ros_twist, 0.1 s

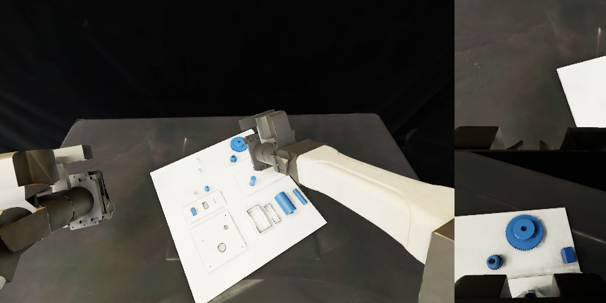R 477 -77 33, 63 23 -75, 34 -94 0, 9. L 329 300 113, 57 9 -82, 15 -99 0, 21. Camera 173 26 553, 56 -3 -83, -7 -100 -1

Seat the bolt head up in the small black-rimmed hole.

right_twist: {linear: {x: 0.009, y: -0.010, z: 0.008}, angular: {x: -0.09, y: 0.00, z: 0.00}}
right_gripper: {position: 0.000}
left_twist: {linear: {x: 0.000, y: 0.000, z: 0.000}, angular: {x: 0.00, y: 0.00, z: 0.00}}
left_gripper: {position: 0.022}
